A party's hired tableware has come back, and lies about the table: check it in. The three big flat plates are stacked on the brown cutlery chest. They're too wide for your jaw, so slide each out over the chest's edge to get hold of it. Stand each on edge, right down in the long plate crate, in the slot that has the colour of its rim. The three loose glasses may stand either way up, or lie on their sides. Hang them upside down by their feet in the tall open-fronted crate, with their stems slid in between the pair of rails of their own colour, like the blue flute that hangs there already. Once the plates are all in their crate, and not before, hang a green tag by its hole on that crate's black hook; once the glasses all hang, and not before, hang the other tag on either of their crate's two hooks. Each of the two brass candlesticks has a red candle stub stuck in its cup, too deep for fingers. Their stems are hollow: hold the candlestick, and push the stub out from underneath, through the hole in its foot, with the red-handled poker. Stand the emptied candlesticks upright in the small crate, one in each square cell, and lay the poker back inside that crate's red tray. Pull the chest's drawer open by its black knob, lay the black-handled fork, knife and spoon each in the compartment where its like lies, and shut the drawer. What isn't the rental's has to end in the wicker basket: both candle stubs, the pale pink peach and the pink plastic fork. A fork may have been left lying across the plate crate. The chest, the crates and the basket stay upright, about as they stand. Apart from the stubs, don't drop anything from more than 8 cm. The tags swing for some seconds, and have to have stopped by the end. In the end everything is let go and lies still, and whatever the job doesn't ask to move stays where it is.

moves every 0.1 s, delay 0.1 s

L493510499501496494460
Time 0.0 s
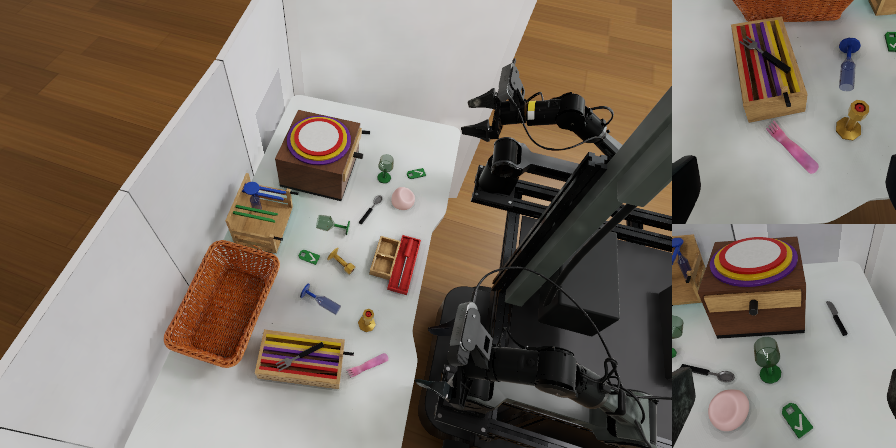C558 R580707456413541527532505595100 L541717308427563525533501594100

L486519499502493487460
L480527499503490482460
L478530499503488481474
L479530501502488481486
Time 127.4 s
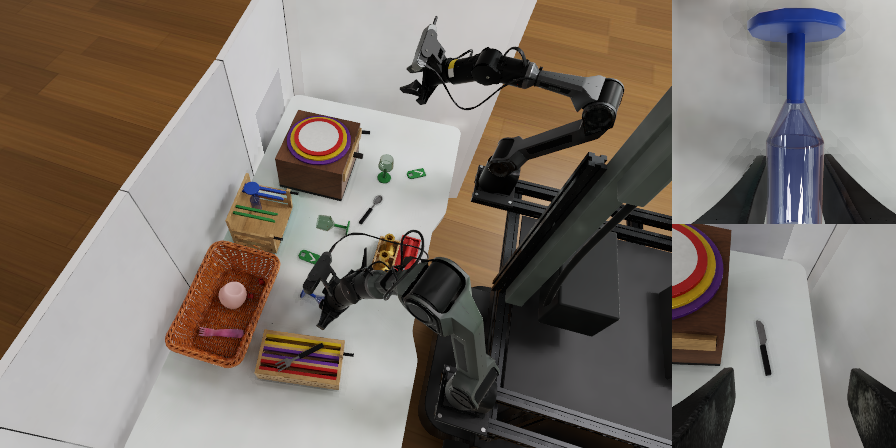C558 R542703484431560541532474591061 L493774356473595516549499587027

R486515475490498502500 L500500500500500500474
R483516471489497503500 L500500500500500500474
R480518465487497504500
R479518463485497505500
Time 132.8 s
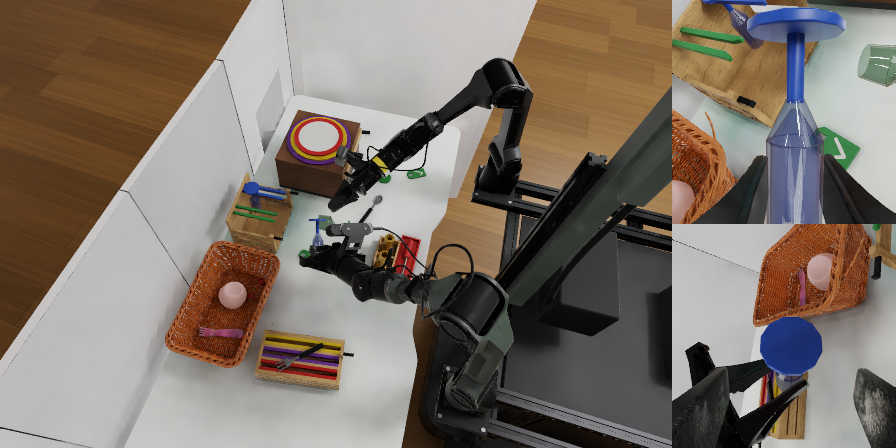C558 R494726398426531440498587549064 L486740379450561562586543528027

R487504488
R487505489502499500500
R487506489
R491505492
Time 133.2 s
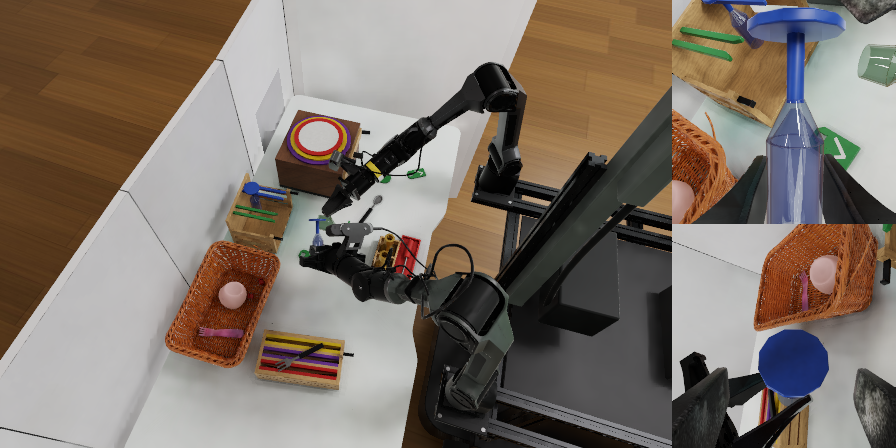C558 R490727395426531440497588548064 L486740379450561562586543528027

R492504493
R492504493
R491504492
R491504492
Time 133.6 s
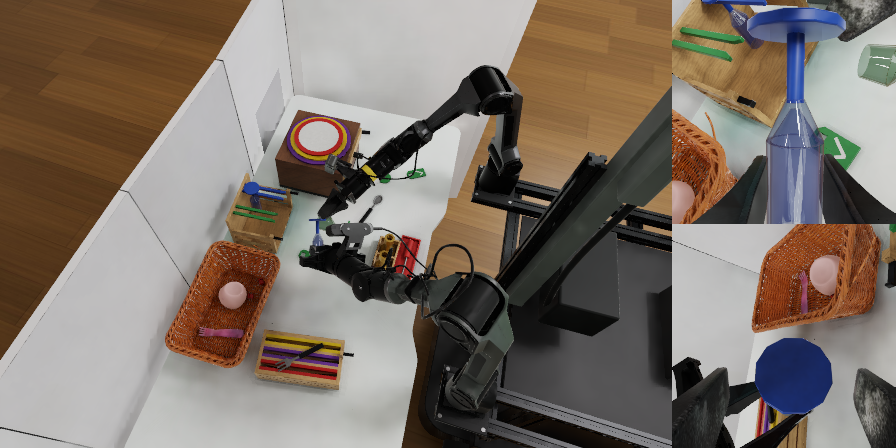C558 R488728394426531440497587549064 L486740379450561562586543527027

R491504492
R493504493
R495503495
R497502497
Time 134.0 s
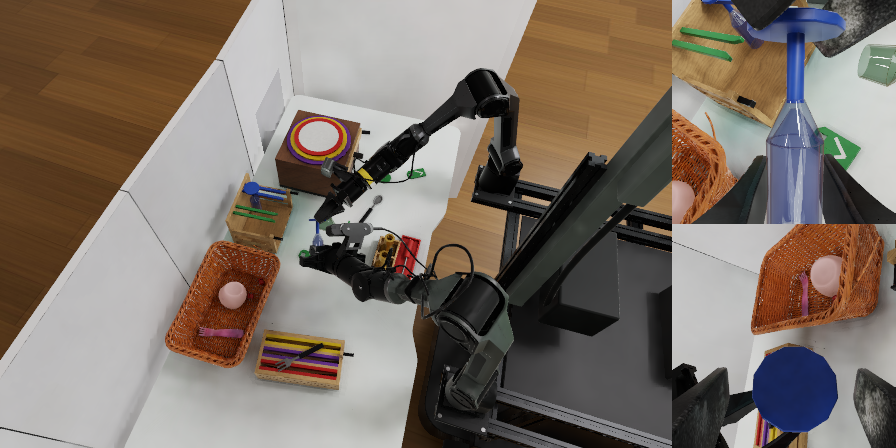C558 R486729392426531440497587549064 L486740379450561562586543527027

R497502498
R498501498
R498501498
R498501498
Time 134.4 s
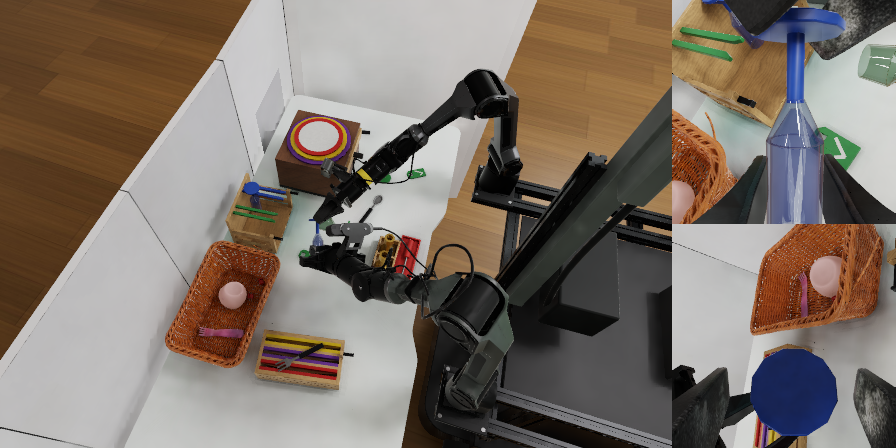C558 R486729392426532440497587549064 L486740379450561562586543528027

R499501498
hold
hold
hold
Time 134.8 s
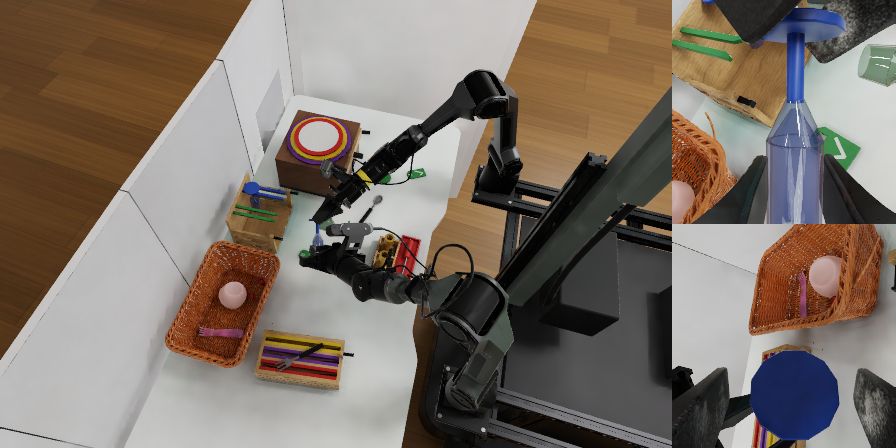C558 R486730391426532440498587550064 L486740379450561562586543528027

hold
R500500500500500501460
R500500500500500501460
R500500500500500500460
R501500500499500500460
